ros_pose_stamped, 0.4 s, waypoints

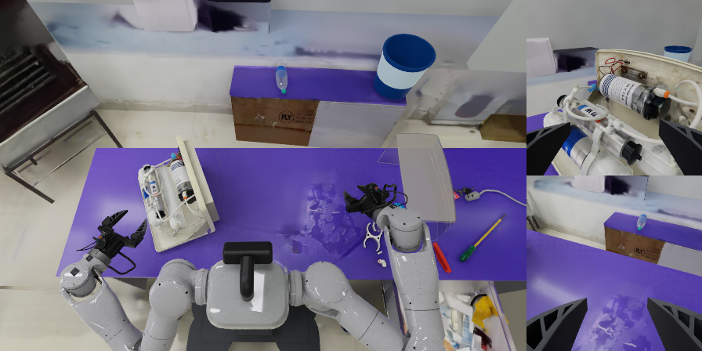R 315 -344 357, 75 31 -59, 39 -92 0, 53. L 252 422 262, 89 -38 -26, -40 -92 -1, 90. Camera -120 -36 1304, 46 0 -89, 1 -100 1
right_pose: {position: {x: 0.3150, y: -0.3445, z: 0.3569}, orientation: {x: -0.873, y: -0.175, z: -0.446, w: 0.090}}
right_gripper: {position: 0.0530}
left_pose: {position: {x: 0.2523, y: 0.4217, z: 0.2617}, orientation: {x: 0.776, y: -0.165, z: 0.597, w: 0.119}}
left_gripper: {position: 0.0898}

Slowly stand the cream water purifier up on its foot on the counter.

right_pose: {position: {x: 0.3272, y: -0.3230, z: 0.3548}, orientation: {x: -0.877, y: -0.178, z: -0.438, w: 0.086}}
right_gripper: {position: 0.0523}
left_pose: {position: {x: 0.2495, y: 0.4287, z: 0.2719}, orientation: {x: 0.777, y: -0.166, z: 0.596, w: 0.119}}
